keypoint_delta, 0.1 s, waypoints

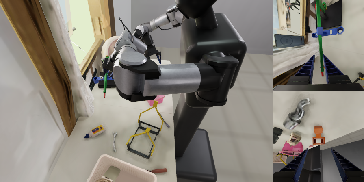R 165 740 1023, 34 82 -46, 81 -1 59, 84. L -156 567 684, -49 82 29, 86 50 5, 31. Camera 828, 1 71 70, 100 -1 0

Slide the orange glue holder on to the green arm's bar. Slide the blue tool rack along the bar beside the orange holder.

R501501500504499501496500496 L512510512492495511486482511
